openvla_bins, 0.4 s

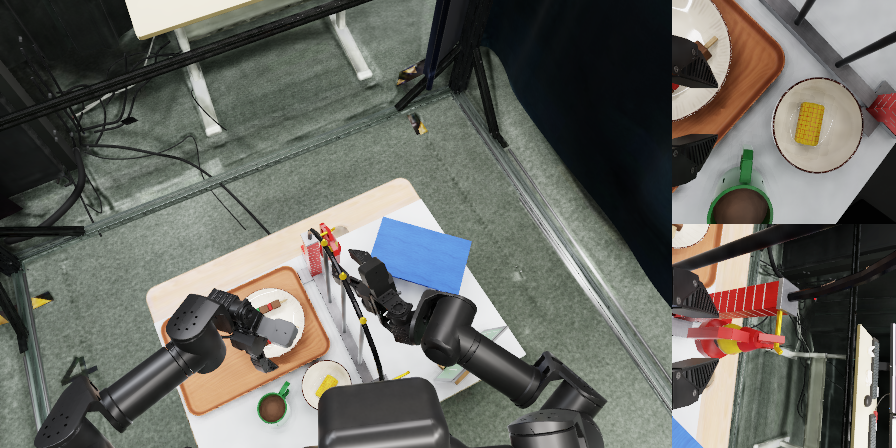R 21 86 1281, -48 -41 78, 82 -52 23, 40. L -137 303 1262, 27 50 82, -39 84 -39, 45. Camera 1359, -2 -44 -90

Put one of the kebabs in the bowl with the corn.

128 128 128 128 128 128 95 116 114 139 122 124 69 104
